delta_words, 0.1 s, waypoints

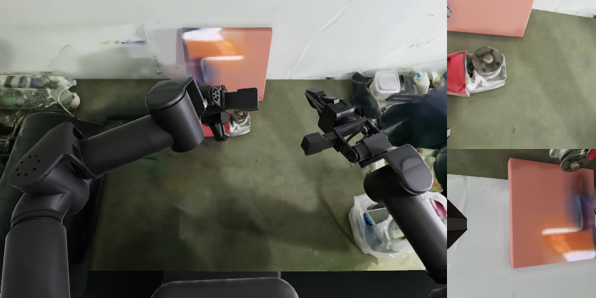R 244 661 408, -42 28 87, 1 -95 31, 0. L 12 721 367, 34 91 24, 2 25 -97, 107. Camera 859, 0 94 35, 100 -1 0

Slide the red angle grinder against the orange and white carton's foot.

R right 0 tipaway 0 L left 44 down 25 away 4 tipaway 0
